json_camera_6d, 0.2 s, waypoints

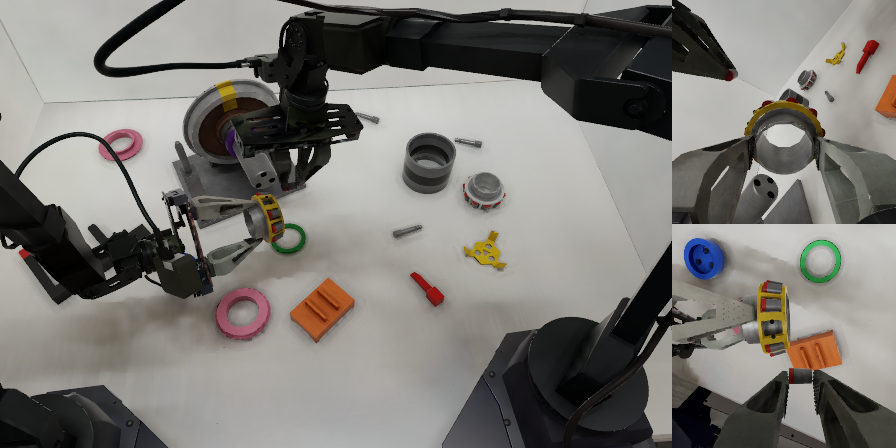R -58 -57 627, -18 62 77, 90 -21 38, 15. L -122 -1 685, 87 -30 39, 14 91 39, 50. Camera 715, -1 -56 -83
{"right": {"position": [-0.058, -0.057, 0.627], "rotation": [-0.397, -0.759, 0.516, 0.899, -0.209, 0.384], "gripper": 0.015}, "left": {"position": [-0.122, -0.001, 0.685], "rotation": [0.472, 0.286, -0.834, 0.143, 0.909, 0.392], "gripper": 0.050}}

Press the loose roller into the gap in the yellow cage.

{"right": {"position": [-0.057, -0.058, 0.627], "rotation": [-0.396, -0.760, 0.516, 0.900, -0.208, 0.383], "gripper": 0.000}, "left": {"position": [-0.108, 0.001, 0.685], "rotation": [0.418, 0.317, -0.851, 0.161, 0.896, 0.413], "gripper": 0.007}}
